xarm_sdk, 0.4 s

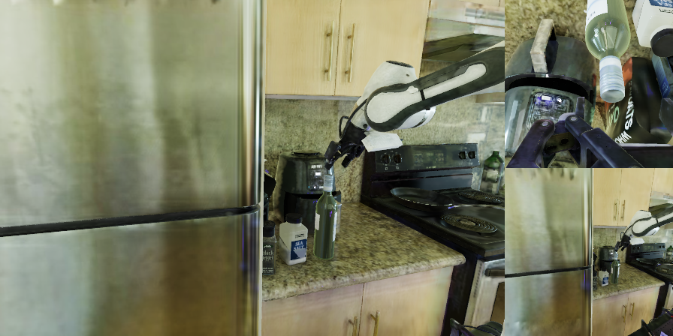R 497 93 343, 50 5 -86, -11 99 -1, 73. Camera -160 664 513, 90 -37 -21, -38 -92 0
arm.set_servo_cartesian([496.6, 92.8, 343.4, -179.6, 30.2, -173.2])
arm.set_gripper_position(711)

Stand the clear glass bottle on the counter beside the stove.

arm.set_servo_cartesian([532.2, 94.2, 288.8, -179.6, 30.1, -173.4])
arm.set_gripper_position(707)
